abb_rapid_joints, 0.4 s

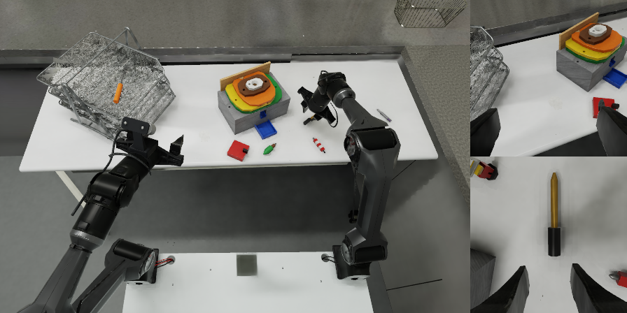R joints 7 124 -100 1 57 55, 484 -246 72, 23 2 -97, -74 -64 -19, 34. L joints -18 45 -41 0 29 0, 251 207 293, 84 -27 -46, -32 -95 -2, 84. Camera -141 47 895, 49 -2 -87, -3 -100 1
T_ROB_R: MoveAbsJ [6.7,123.7,-100.0,0.9,57.0,55.3], vmax, fine, tool0;
T_ROB_R: g_MoveTo 34.2;
T_ROB_L: MoveAbsJ [-17.9,44.6,-41.2,-0.3,29.4,0.2], vmax, fine, tool0;
T_ROB_L: g_MoveTo 83.6;

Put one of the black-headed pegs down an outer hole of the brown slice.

T_ROB_R: MoveAbsJ [6.8,126.4,-98.3,0.8,52.6,55.4], vmax, fine, tool0;
T_ROB_R: g_MoveTo 28.4;
